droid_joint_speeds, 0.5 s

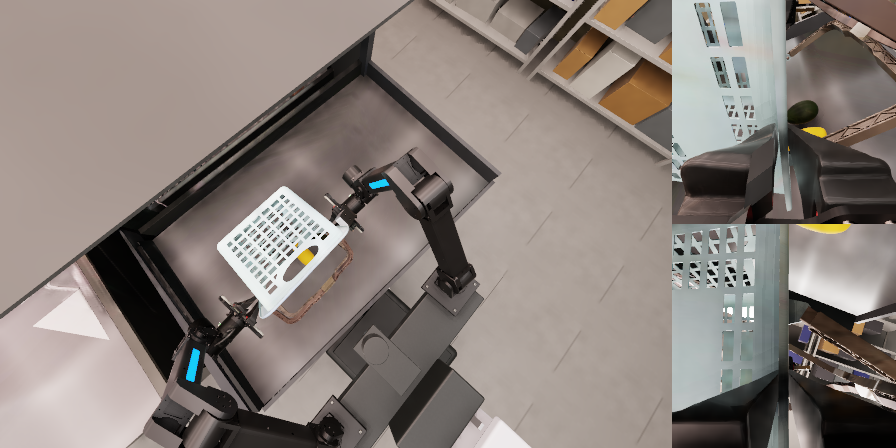R joints -9 137 68 -23 -69 -113, 370 -144 254, 12 92 -38, -95 -1 -32, 7. L joints 10 143 83 -52 71 -42, 377 151 264, 5 -96 -29, -93 6 -36, 7. Camera 230 -29 1079, 16 -17 -97, -74 -68 0

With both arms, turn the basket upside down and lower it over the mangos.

[-0.22, 0.24, -0.07, 0.34, 0.00, -0.66, 1.00, -0.22, 0.20, 0.06, 0.59, 0.00, 0.20, 1.00]
